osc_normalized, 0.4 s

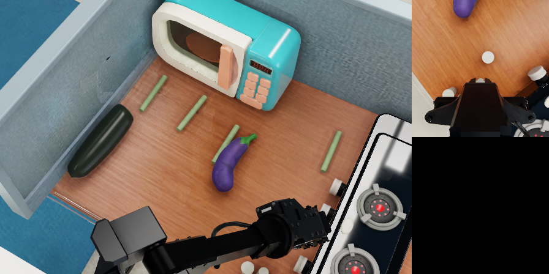R 282 -105 46, 15 21 -97, 80 -60 -1, 13. Camera -11 -160 857, 42 25 -87, 51 -86 0

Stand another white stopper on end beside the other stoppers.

[-0.008, 0.005, -0.049, -0.001, -0.008, -0.010, 0.66]
